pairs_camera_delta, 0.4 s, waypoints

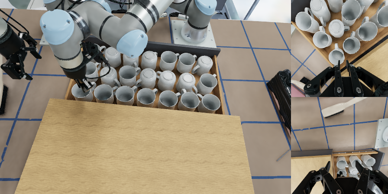R -390 -100 667, 10 45 89, 11 -89 44, 87. L -242 -39 733, -9 45 89, 70 66 -26, 26. Camera 795, 7 -49 -87

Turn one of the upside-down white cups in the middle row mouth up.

R: position x=+0 y=+0 z=+0 grip=+1 | L: position x=+132 y=+14 z=-39 rotation rx=+3.8 ry=+2.1 rz=+7.7 grip=-1
